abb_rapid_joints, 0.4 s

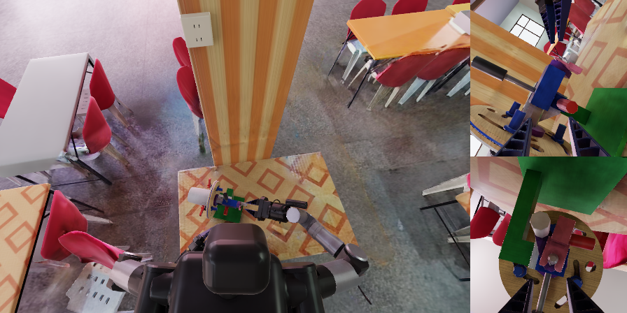R joints -20 -58 40 -104 -108 29 2, 350 -76 178, 32 76 -56, -94 20 -27, 31. L joints -18 51 -98 -88 -117 74 1, 227 99 162, 71 -70 6, -33 -41 -85, 35. Camera 37 -32 1314, 48 2 -88, 0 -100 -2
T_ROB_R: MoveAbsJ [-19.6,-58.2,40.5,-103.8,-108.0,29.0,2.3], vmax, fine, tool0;
T_ROB_R: g_MoveTo 31.3;
T_ROB_L: MoveAbsJ [-17.7,51.2,-97.6,-88.2,-116.6,73.9,0.7], vmax, fine, tool0;
T_ROB_L: g_MoveTo 35.3;

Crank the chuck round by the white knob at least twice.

T_ROB_R: MoveAbsJ [-21.2,-58.8,42.3,-102.8,-105.4,28.0,5.4], vmax, fine, tool0;
T_ROB_R: g_MoveTo 31.6;
T_ROB_L: g_MoveTo 36.1;
